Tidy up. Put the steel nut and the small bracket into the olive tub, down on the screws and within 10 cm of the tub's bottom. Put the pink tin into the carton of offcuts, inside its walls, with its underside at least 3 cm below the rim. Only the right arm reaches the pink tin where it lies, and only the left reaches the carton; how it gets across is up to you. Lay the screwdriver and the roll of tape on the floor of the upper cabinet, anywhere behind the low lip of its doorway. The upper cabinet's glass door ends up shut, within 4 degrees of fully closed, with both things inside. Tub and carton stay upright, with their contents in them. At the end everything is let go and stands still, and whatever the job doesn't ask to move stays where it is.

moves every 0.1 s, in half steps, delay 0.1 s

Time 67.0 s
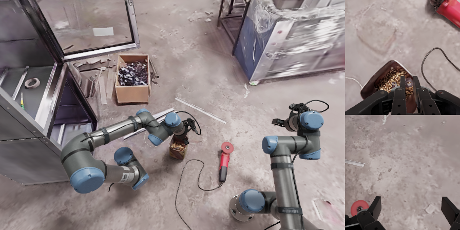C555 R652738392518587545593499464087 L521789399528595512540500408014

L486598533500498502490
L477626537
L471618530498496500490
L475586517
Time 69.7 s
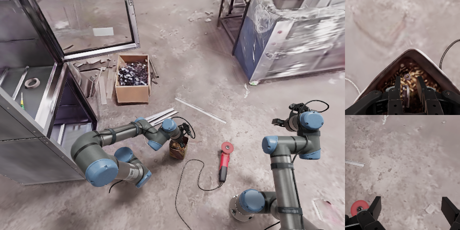C555 R652738392518587545593499464087 L515811406528595512541499409027

L502472500
L502472502502500500540
L500472502502500500540
L500464502502500500540
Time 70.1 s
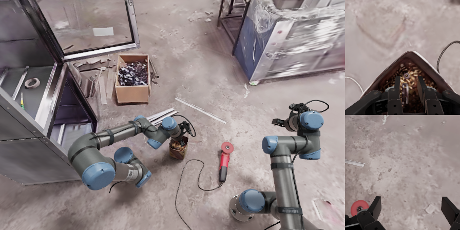C555 R652738392518587545593499464087 L515806406528595512541500409041

L500464500500500500540
L500464502500500500534
L502464502500500500521
L502464502500500500509
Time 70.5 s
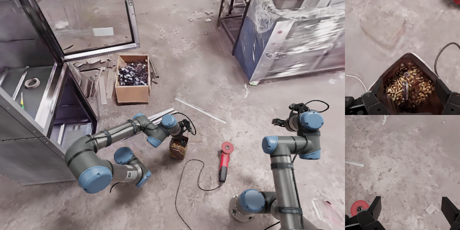C555 R652738392518587545593499464087 L515800406528595512541500409088

L502470500
L500482500
L500492500
hold
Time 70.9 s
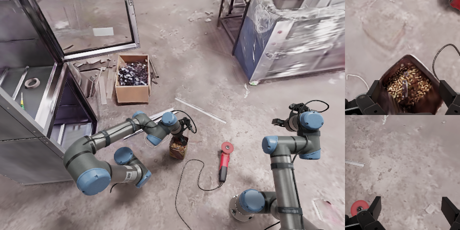C555 R652738392518587545593499464087 L515797406527595512541500409088

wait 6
R508510498
R527536493494504499500
R555578481485508499500
R584618463477510498500
R606652436473512499500
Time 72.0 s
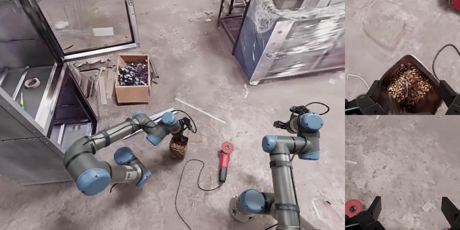C555 R662753388520591536592495460087 L516796406527595512541500409088

R614678406470514504500
R612696376467518509500
R600702346468518513500
R577700324471518516500
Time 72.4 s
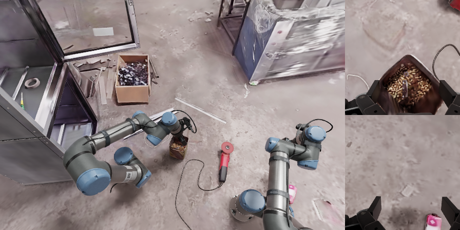C555 R680783369519597517588491453087 L516796406527595512541500409088

R548690309476516521500
R518674311480516522500
R492650324484514524500
R475622352488512521500
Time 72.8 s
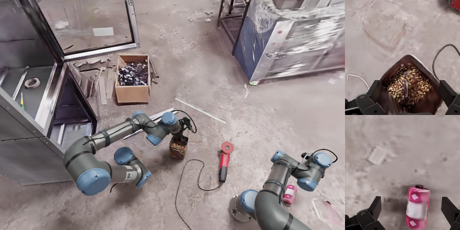C555 R685815335507600503584495446087 L516796406527595512541500409088

R470590388493510516500
R476554431496506509500
R488524470
R498506492
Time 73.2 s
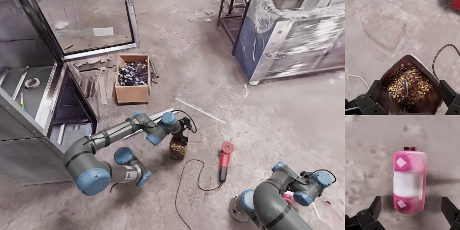C555 R681827320500600499582500442087 L516796406527595512541500409088

hold
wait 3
R498512500
R498524500
R498534498
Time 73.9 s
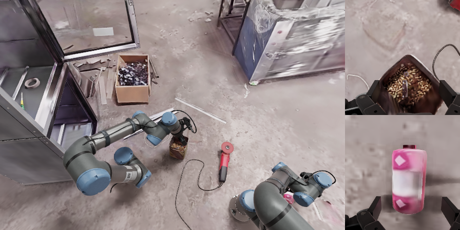C555 R681829320500600499582500442087 L516796406527595512541500409088

R498534500
R498532498
R498530498500498500500
R498528500
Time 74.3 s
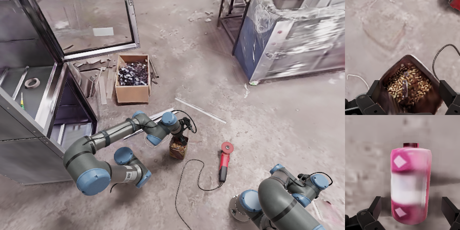C555 R681835320500600499582500442087 L516796406527595512541500409088

R498520500
R498514500
R500510500
R500510500500500500460
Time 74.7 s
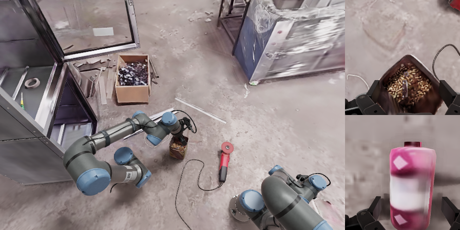C555 R681838320500600499582500443087 L516796406527595512541500409088

R500506500500500500460
R498502500500500500460
R498500500500500500460
R498500498500500500460
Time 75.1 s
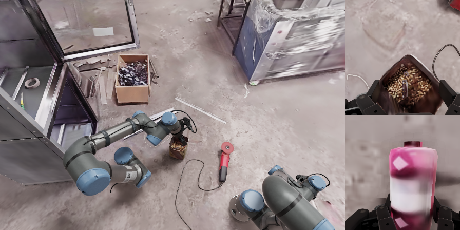C555 R681838320500600499582500443054 L516796406527595512541500409088

R500500498500500502460
R500500500500500502460
R500500500500500500460
R500488500
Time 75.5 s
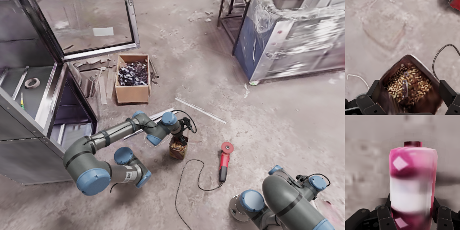C555 R680838320499600499582500443054 L516796406527595512541500409088

R500476500
R500466500
R502466502
R502466502
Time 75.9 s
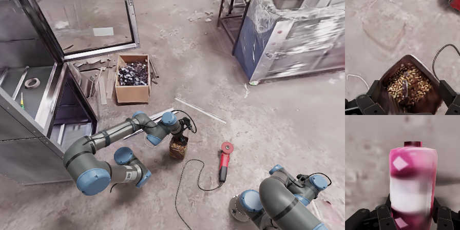C555 R680834319499600499582500443054 L516796406527595512541500409088

R502468502
R502480500
R502492500
hold
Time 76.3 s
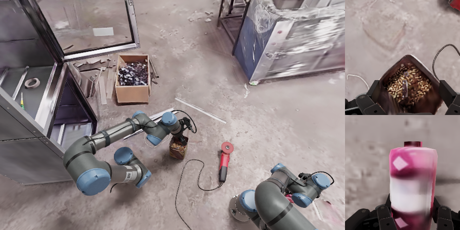C555 R680830319499600499582500443054 L516796406527595512541500409088

hold
R501494514500494502490
R499482547499476506490
R489462598500450512490
R473440642500426518490
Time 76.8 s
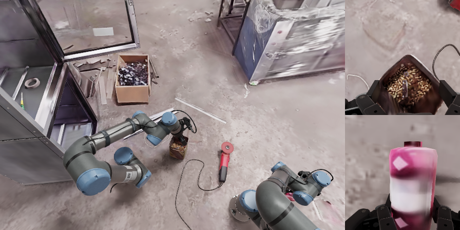C555 R679826330495600498591504459054 L516796406527595512541500409088

R448422671501408524490
R422406685500398529490
R393398680498394531490
R372392664498396529490
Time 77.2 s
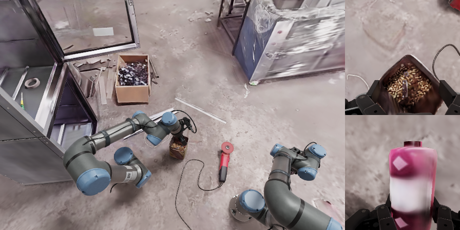C555 R668811358482598492597519512054 L516796406527595512541500409088

R360394636498402529490
R368404604497416525490
R390422571498434521490
R426452539498458513490
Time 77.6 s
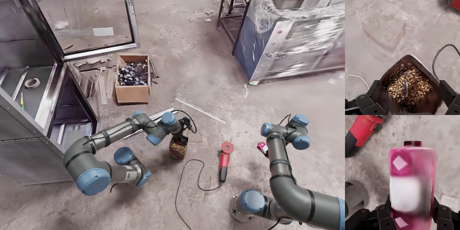C555 R644794379475594478573533560054 L516796406527595512541500409088

R465478517499480506490
R491496504
hold
hold
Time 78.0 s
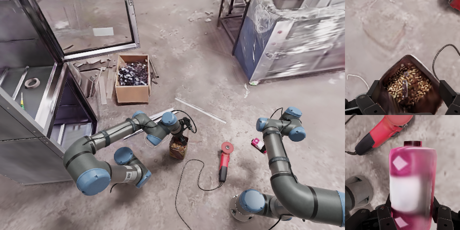C555 R640791381474593475566535566054 L516796406527595512541500409088

hold
L513496502502504498500
L544482508503514493500
L593464514506532487500
L641446521507548482500
L681438519512562477500
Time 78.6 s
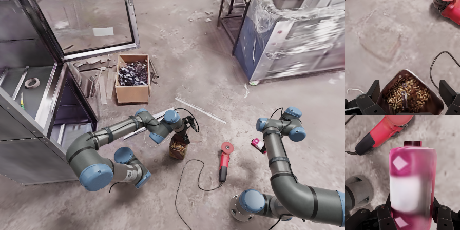C555 R640791381474593475566536566054 L529791408536593510526500403088

L715436514515570473500
L737444504520576466500
L749454491521580463500
L748470475525582460500
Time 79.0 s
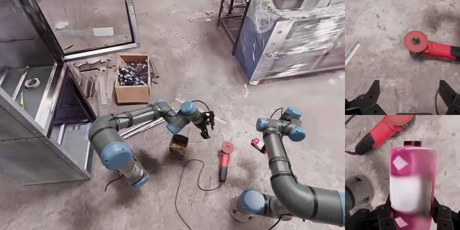C555 R640791381474593475566536566054 L570780410556583499481511402088

L739484459525580462500
L718500447527574462500
L688512442524564465500
L652520443522554467500
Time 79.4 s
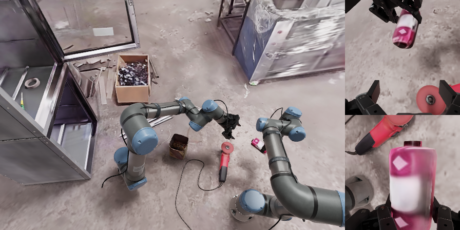C555 R640791381474593475566536566054 L610778401570569481445535424088

L611520452515542475500
L567516466511526484500
L527510484505512493500
L507504496
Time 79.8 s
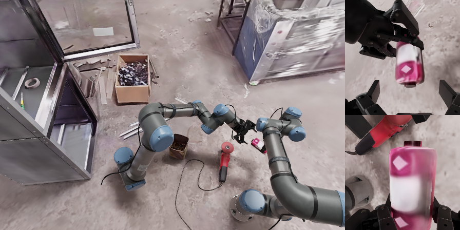C555 R640791381474593475566536566054 L625781394573562473436548439088

hold
hold
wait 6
L521518492
L561552478
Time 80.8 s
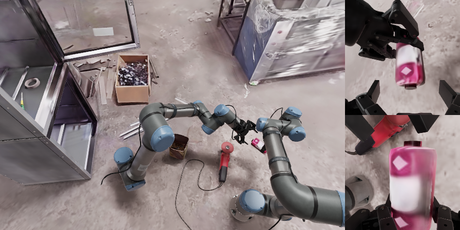C555 R640791381474593475566536566054 L626781394573562472436548440088

L577568468
L553546477
L515514491
hold
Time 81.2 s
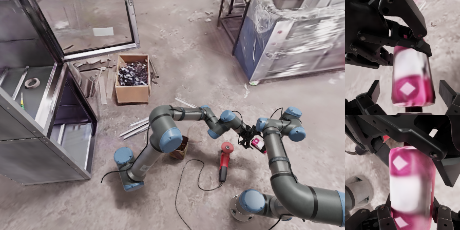C555 R640791381474593475566536566054 L636790390573562472436548440088

hold
hold
L500498500500500500460
L500498500500500500460
L500498500500500500460
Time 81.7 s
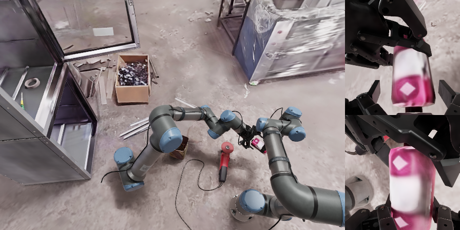C555 R640791381475594475566535566054 L635790390573563472436547440064

L500498500500500500460
L500496502500498500460
L500496502500498500460
L500496502500500500460
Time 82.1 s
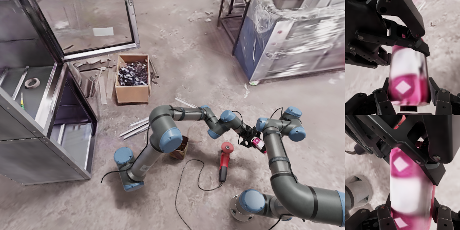C555 R641791381475594475566535566054 L635790390573563472436547439057

L502496502
R498500498500502502534 L502496502
R498500498500500500534 L502496502
R498500498500500500534 L502496502
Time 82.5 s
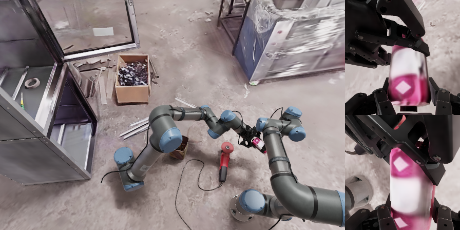C555 R640791381474594476567535566062 L635790390572563472436547439057

R500500498500500500525
R500500498500502500513
hold
hold
